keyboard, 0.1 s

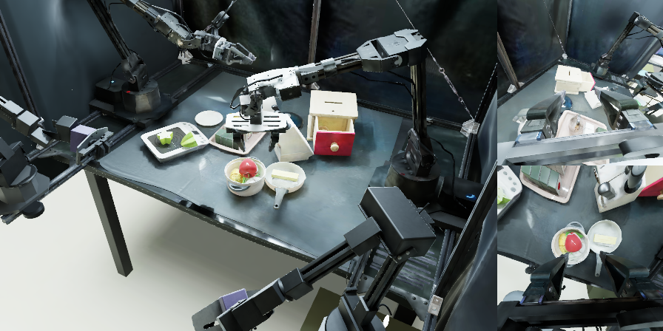R 23 662 883, 5 96 28, 100 -3 -6, 59. L 8 557 1208, 96 17 -21, -16 -28 -95, 59. Camera 799, 0 63 77, 100 0 0

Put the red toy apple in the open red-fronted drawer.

R> a5 f2 s1 k1 e1
